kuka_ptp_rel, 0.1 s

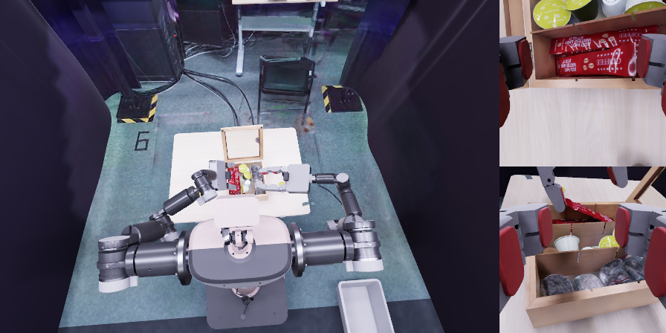R joints -77 81 -92 59 -99 73 -111, 450 -117 161, 24 89 -38, 97 -21 10, 68. L joints -114 -108 152 -83 1 84 28, 500 36 114, 40 -30 -87, -91 3 -42, 106. Camera -159 -17 1466, 47 -3 -88, -7 -100 0

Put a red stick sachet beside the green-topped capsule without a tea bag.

R: GRIP(70.2)
L: PTP_REL {A1 1.44, A2 -0.54, A3 -0.30, A4 -0.68, A5 2.27, A6 0.40, A7 0.84}
L: GRIP(105.7)
